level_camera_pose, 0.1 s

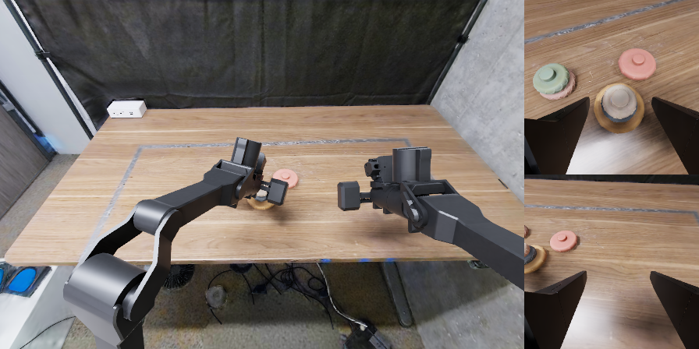R 252 479 405, -8 64 76, 100 1 10, 75. L -16 535 472, 25 72 65, 93 1 -36, 72. Camera 622, -1 72 69, 100 1 0
R563620351492564576600501510075 L496634368525572565593501464072

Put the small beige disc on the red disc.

L497636371525572565593501463072
